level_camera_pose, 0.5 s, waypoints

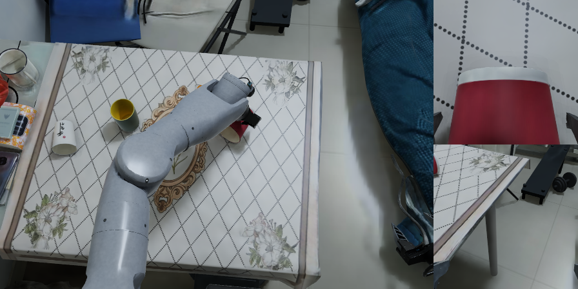R 459 887 129, -23 55 80, 96 -2 28, 81. L 74 1049 475, 19 95 25, 80 0 -60, 83. Camera 1095, 0 94 34, 100 0 0
R615722282477555580596498528081 L519762369519595525580500440083

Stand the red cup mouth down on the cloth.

L519765369519595525580500440083
